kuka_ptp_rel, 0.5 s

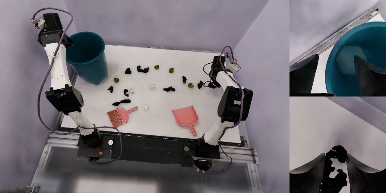R joints -5 108 76 -27 38 43, 429 -435 91, 35 -65 -67, -87 -49 2, 37. L joints 19 105 122 -60 -24 -27, 412 514 320, 49 62 -62, 82 -57 8, 66. Camera -161 19 947, 46 3 -89, 8 -100 1

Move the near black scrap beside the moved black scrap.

R: PTP_REL {A1 7.09, A2 -4.19, A3 -3.70, A4 -2.56, A5 -1.76, A6 0.47}
R: GRIP(34.4)
